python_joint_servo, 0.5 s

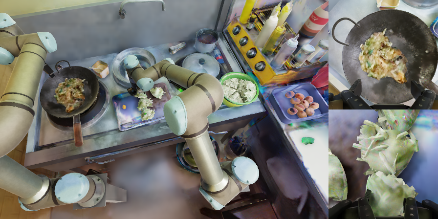R joints 119 -50 80 -121 -91 8, 557 90 39, 0 -1 -100, -37 93 -1, 49. L joints 94 -76 82 -96 -90 -135, 577 549 291, 0 -1 -100, -64 -77 0, 87. Camera -105 -26 1051, 47 -3 -88, -9 -100 -2
right.servo_j([2.079, -0.865, 1.401, -2.112, -1.587, 0.143])
right.gripper.move(0.049)
left.servo_j([1.648, -1.334, 1.429, -1.674, -1.573, -2.362])
left.gripper.move(0.087)

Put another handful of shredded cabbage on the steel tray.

right.servo_j([2.079, -0.863, 1.401, -2.114, -1.588, 0.142])
right.gripper.move(0.065)
